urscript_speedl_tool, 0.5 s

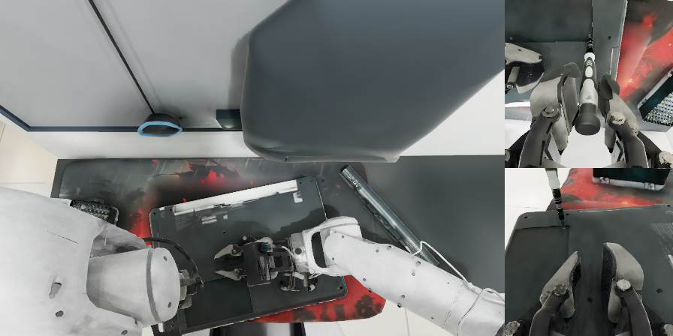R -71 708 41, -98 16 -13, -13 -1 99, 20. L -141 618 -8, -3 100 -3, -98 -3 -20, 16. Camera 760, -1 94 33, 100 1 0

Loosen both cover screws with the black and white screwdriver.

speedl(in_tool([0.000, 0.000, 0.000, 0.00, 0.00, 0.00]), a=5) # right
rq_move(212) # right
speedl(in_tool([0.001, 0.002, -0.003, 0.00, 0.00, 0.00]), a=5) # left
rq_move(255) # left
